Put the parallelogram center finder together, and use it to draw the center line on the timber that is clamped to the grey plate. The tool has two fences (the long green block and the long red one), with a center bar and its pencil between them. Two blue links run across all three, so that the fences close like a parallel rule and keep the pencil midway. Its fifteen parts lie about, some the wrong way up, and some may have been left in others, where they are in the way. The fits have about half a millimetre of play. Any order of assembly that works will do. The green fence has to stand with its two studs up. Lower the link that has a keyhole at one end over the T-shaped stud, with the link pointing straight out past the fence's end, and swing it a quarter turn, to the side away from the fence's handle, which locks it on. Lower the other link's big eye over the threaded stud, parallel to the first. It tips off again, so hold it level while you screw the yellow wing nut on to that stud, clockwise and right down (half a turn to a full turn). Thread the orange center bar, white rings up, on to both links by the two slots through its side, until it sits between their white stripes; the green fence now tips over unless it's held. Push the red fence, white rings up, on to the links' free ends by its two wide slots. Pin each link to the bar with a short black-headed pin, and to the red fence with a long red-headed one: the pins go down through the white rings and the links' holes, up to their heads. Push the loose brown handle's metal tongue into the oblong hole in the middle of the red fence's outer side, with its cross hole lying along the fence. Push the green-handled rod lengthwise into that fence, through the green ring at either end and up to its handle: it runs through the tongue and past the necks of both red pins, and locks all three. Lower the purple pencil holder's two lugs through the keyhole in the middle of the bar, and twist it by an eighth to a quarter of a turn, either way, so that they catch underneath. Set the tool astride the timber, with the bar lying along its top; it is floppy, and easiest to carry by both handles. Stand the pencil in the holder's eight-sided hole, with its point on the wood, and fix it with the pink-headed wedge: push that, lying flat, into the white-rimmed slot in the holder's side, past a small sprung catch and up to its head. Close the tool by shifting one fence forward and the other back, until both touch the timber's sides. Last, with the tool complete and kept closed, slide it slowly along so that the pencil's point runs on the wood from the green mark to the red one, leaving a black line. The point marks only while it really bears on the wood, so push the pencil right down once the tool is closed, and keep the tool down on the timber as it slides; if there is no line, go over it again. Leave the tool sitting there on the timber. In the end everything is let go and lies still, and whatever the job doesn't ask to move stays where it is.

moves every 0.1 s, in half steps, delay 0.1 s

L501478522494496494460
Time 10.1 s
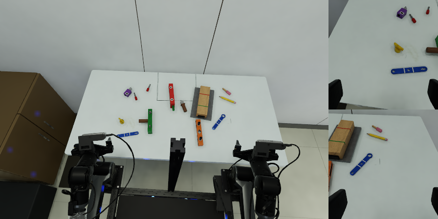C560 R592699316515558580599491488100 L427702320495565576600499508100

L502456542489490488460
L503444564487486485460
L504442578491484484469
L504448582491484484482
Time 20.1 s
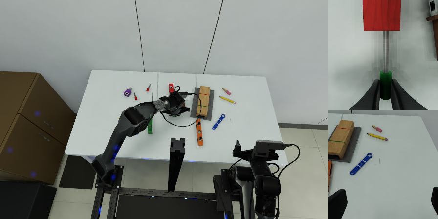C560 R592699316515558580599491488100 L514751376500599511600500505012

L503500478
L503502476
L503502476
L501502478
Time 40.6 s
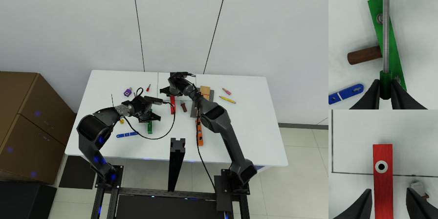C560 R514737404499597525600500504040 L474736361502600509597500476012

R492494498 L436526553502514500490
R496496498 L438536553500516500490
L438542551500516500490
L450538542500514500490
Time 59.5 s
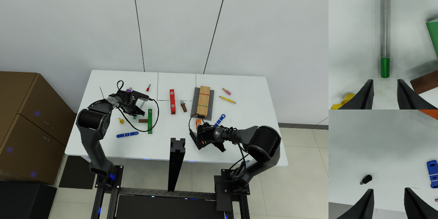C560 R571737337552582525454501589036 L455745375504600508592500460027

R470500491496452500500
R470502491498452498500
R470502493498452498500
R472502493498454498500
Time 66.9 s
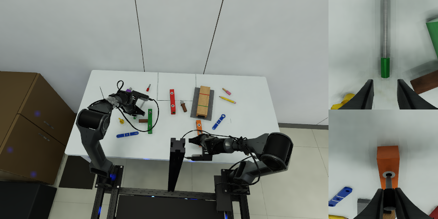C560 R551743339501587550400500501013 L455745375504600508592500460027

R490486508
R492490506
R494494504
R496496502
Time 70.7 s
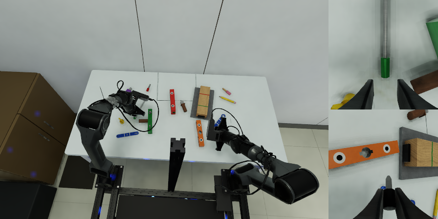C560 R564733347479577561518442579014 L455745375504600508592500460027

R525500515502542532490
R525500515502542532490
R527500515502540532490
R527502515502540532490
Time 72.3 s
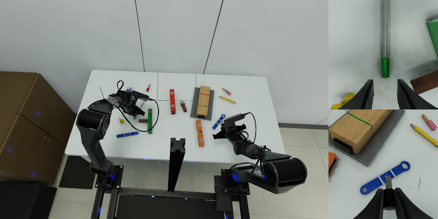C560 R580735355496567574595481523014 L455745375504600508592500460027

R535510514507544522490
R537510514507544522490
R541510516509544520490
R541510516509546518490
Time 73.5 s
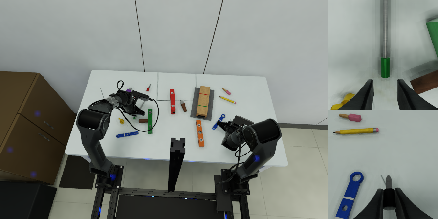C560 R596744362537562570587504450014 L455745375504600508592500460027

R530524509515540483490
R522522505513530483490
R518516501511522485490
R514512501508512490490
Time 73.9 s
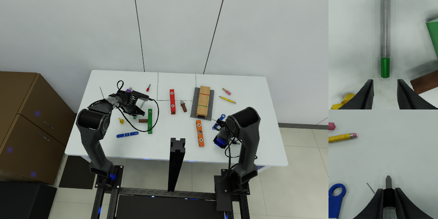C560 R600749363554555563575502434014 L455745375504600508592500460027

R510510502506506494490
R508508502504502496490
R508508502504502496490
R508508504504502496490
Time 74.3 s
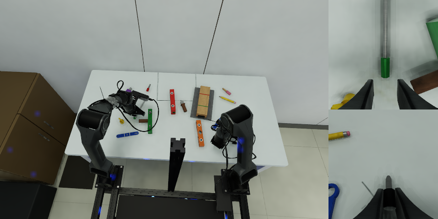C560 R601752363558554561572502431014 L455745375504600508592500460027

R508508504504500496490
R506506504504498496490
R504502506504498496490
R504500504
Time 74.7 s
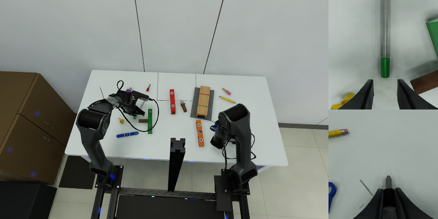C560 R601754363558553562572502430014 L455745375504600508592500460027

R504500502
R504500502
R504500500
hold
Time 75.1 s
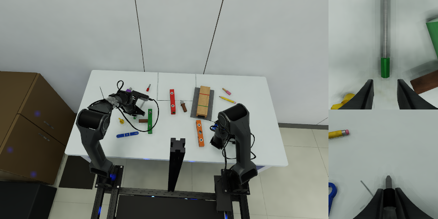C560 R601754363559552562572502431014 L455745375504600508592500460027

hold
hold
hold
hold
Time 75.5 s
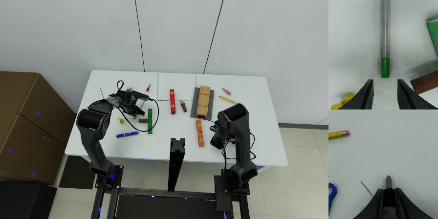C560 R601754364559551563572502431014 L455745375504600508592500460027

R500500500500500500516 L514486503498488500519
R500500500502500500516 L528472509494478500519
R490492490500500500512 L552462507492470500509
R479484481 L566464505490468502500
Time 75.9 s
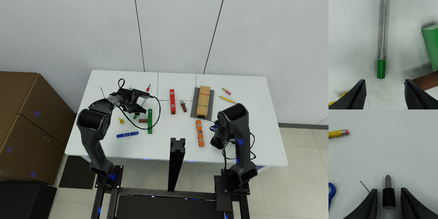C560 R601754363559552563572501431027 L458741376504600508594499467045

R477482481 L558478499492474502500
R479480471 L554488493492478502500
R480480467 L548496492492480504500
R480480467 L546498492494482504500
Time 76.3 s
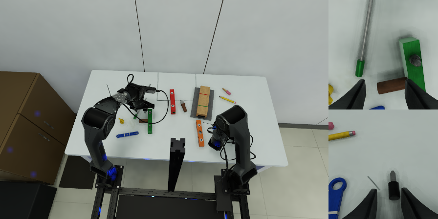C560 R597751362558551564573503431028 L468736377503600504598498481045

R485484471 L538500492494484502500
R489488475 L528500495496488502500
R495492482 L522504495496488502500
R499496488 L520508493496488502500
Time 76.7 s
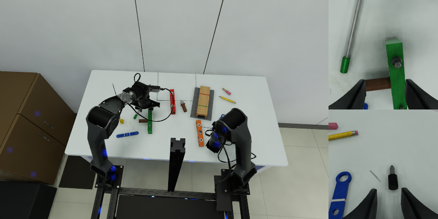C560 R594749358558550564572503431028 L474735376502600503599498489045

R502498490 L518512493496486502500
R502500490 L518512493496486502500
R502500492 L518510493496488502500
R502500492 L518510493496488502500
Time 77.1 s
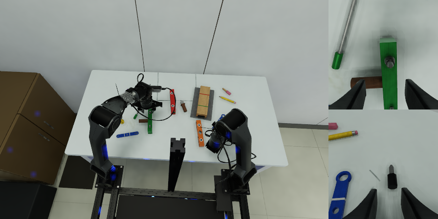C560 R594749358558551563572503431028 L477736375502600501600498497045

R502500494 L512508493496492502500
R500500496 L506508496
R500500498 L502506498
L502506498
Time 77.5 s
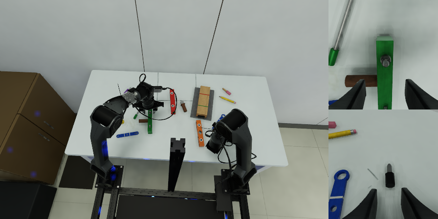C560 R594749357559551563572502431028 L479737374501600500600499501045

L502506498
L504506498
L502504498
hold
hold
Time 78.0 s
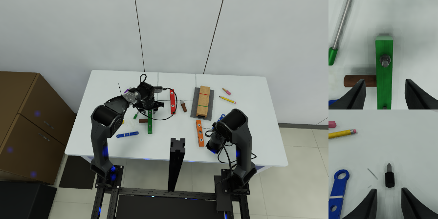C560 R594749357559551563572502431028 L479737374501600499600499501045

hold
L498522502
L496540504
L496538502
L496538502
L496536504
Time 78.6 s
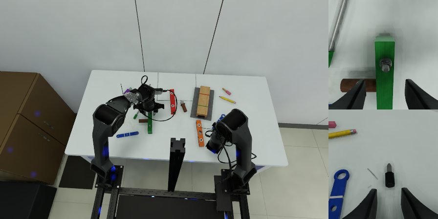C560 R594749357559551563572502431028 L479742374500600498600500501045

L496532504
L496530504
L496526504
L496524504
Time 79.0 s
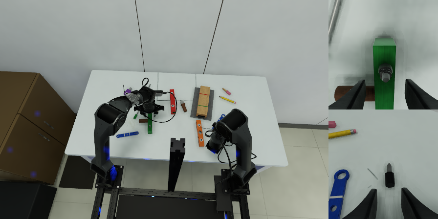C560 R594749357559551563572502431028 L479746374500600498600500501045

L494524504
L494524504
L494518502
L494516502
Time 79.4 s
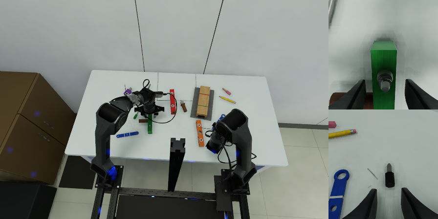C560 R594749357559551563572502431028 L479749374500600498600500501045

L494514504
L494512504
L494508502
L492506502
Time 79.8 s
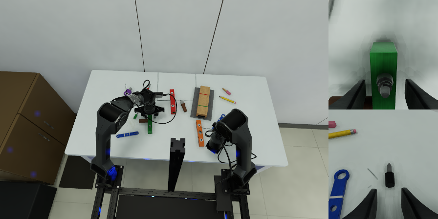C560 R594749357559551563572502431028 L479750374500600498600500501045

L492506502
L494504502
L498502502502500498490
L500500502502500500490
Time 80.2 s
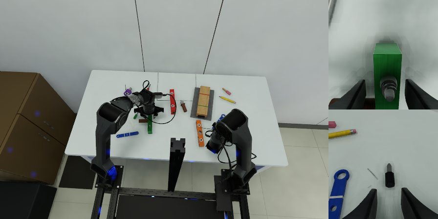C560 R594749357559551563572502431028 L479751374500600498600500501043

L500500502500500500495
hold
hold
hold
L500498500500500500464
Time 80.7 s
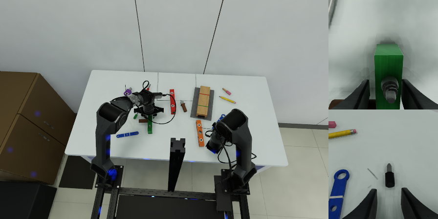C560 R594749357559551563572502431028 L478752374500600499600500501036

L500498500500500500464
L500498500500500500477
L500498500500500500477
L500498500500500500477
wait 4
L502476500
L502454498
L518442493500514500490
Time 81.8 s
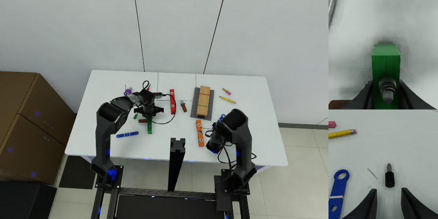C560 R594749357559551563572502431028 L478751374500600498600500501024

L535434488502528498490
L557452481504538498490
L569470473504542498490
L551482480502530498490
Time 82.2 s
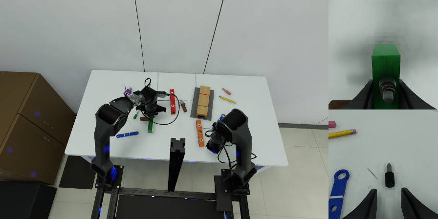C560 R594749357559551563572502431028 L483744372500600498599500488024

L543496484502528498490
L537506486502526500490
L535510488502524500490
L528514493502518498490
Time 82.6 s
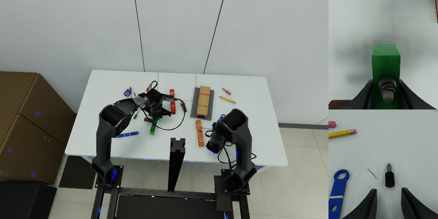C560 R594749357559551563572502431028 L489745369499600498596500473024

L520514501504512498490
L514510505504508496490
L512510503504506496490
L510512502
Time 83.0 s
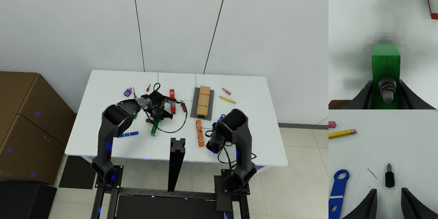C560 R594749357559551563572502431028 L491748368499600498595500468024

L508510500
L506510500
L506508500
L506508500
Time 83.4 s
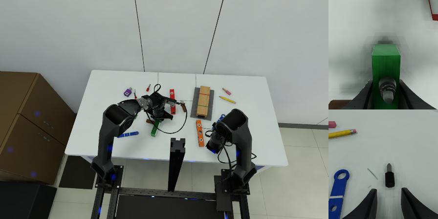C560 R594749357559551563572502431028 L491750369499600498594500467024

L504508502
L504504502
L504502500
hold
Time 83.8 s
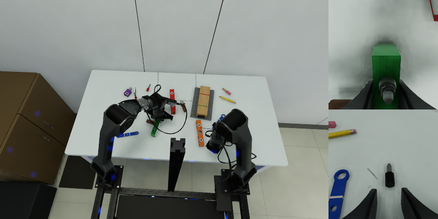C560 R594749357559551563572502431028 L492752369500600498594500466024

hold
hold
hold
hold
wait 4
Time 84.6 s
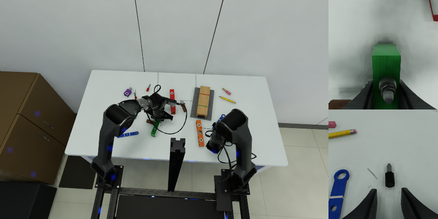C560 R594749357559551563572502431028 L492752369500600499594500466024

L502500500500500500516
L502500502500500500516
L502500500500498500513
hold
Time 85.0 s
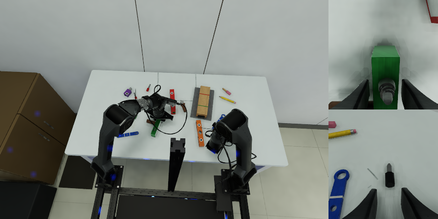C560 R594749357559551563572502431028 L492752369501600500594499466038

hold
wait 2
L498482496
L496464494498500502500
L498442496
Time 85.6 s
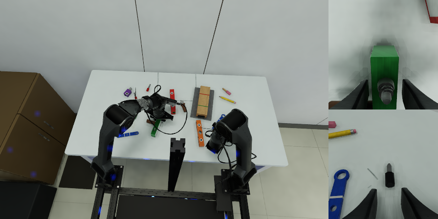C560 R594749357559551563572502431028 L492751369501600499594499466038

L498426500
L488426497498514502500
L476430491496528504500
L457450482496540506500
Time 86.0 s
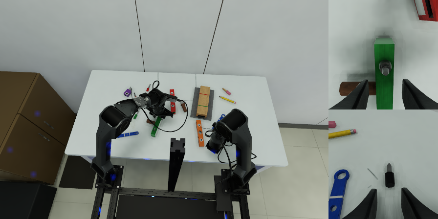C560 R594749357559551563572502431028 L491741368500600499593500463038

L441466477494544508500
L426486470494546508500
L418500464492548510500
L412508464494548510500
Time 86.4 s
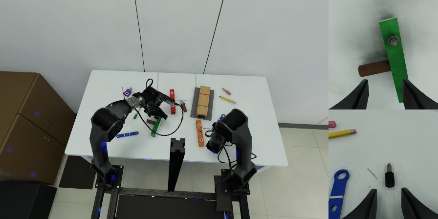C560 R594749357559551563572502431028 L483735364497600497581501442038

L414510466496548508500
L414514468496548508500
L416516470498548506500
L443512483498534504500
